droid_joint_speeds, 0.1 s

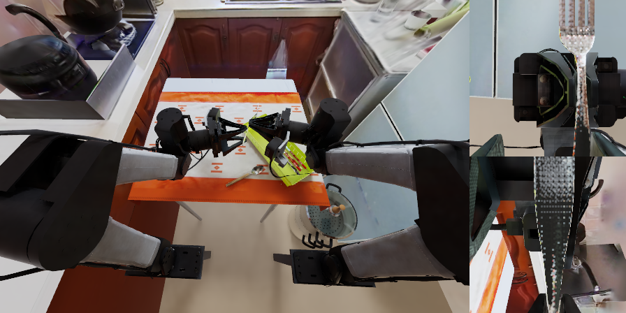R joints 11 97 39 54 -65 -89, 341 -10 198, 25 97 -3, 8 1 100, 8. L joints -9 96 32 60 69 -92, 317 23 182, 22 -98 -3, 10 0 100, 45. Camera 31 26 558, 49 3 -87, 4 -100 -2

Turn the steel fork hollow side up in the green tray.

[-0.01, 0.02, -0.01, 0.05, -0.02, 0.02, 1.00, -0.03, -0.02, 0.00, -0.03, -0.05, 0.03, 0.54]
